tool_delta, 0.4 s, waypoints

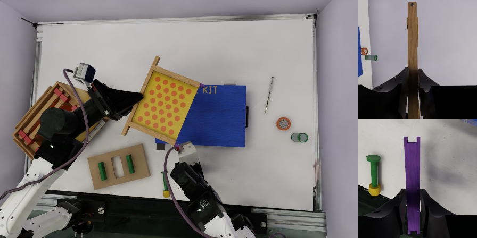R -76 822 -152, -31 91 27, 93 22 31, 20. L -179 555 90, 81 7 59, 4 -100 6, 14. Camera 896, -13 99 5, 99 13 0

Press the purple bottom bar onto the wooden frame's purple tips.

R469501469522479536480 L501501501500500500486
